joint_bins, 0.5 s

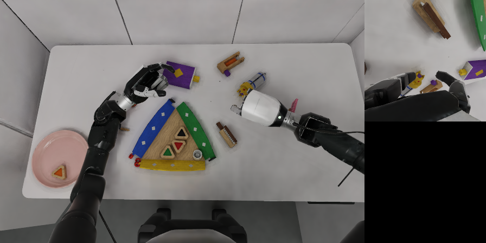R joints -38 -58 68 0 -56 -10 -26, 439 -181 92, 46 14 -88, 16 96 24, 36, tips -12 124 171, -9 183 169, -14 119 104, -35 126 109, -55 129 107. L joints -31 16 -14 36 -43 -5 -46, 487 52 201, -40 -80 44, 91 -37 15, 57, tips 4 111 177, 2 191 172, 10 120 106, 31 124 110, 49 127 105. Camera 150 -7 849, 32 2 -95, -2 -100 -3

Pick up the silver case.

112 133 135 152 201 129 154 127 128 126 128 128 130 128 128 128 128 128 128 128 128 128 128 128 128 128 128 128 128 128 167 128 128 128 128 128 128 128 128 128 128 128 128 128 128 128
